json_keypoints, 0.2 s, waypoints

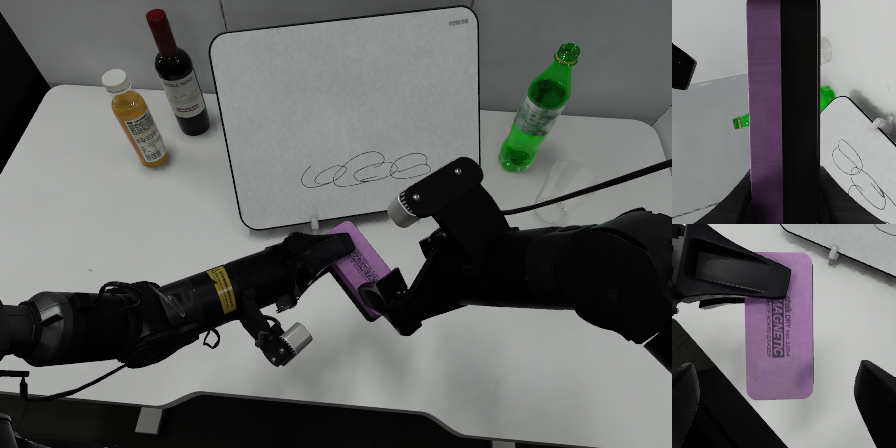R 215 -82 259, 30 55 -78, 73 -66 -18, 83. L 257 -13 205, 57 -78 -24, 2 30 -95, 25. Camera 7 -38 685, 51 6 -86, 11 -99 0
{"right": {"points": [179.4, -147.3, 353.1, 177.7, -47.8, 268.6, 252.3, -115.5, 249.7]}, "left": {"points": [188.5, 80.8, 233.0, 257.9, -6.5, 183.5, 256.9, -20.1, 225.9]}}

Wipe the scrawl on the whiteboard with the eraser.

{"right": {"points": [180.4, -146.1, 350.7, 179.4, -47.3, 266.0, 252.8, -114.4, 247.2]}, "left": {"points": [188.5, 81.1, 233.0, 257.8, -9.8, 195.2, 257.4, -15.9, 214.2]}}
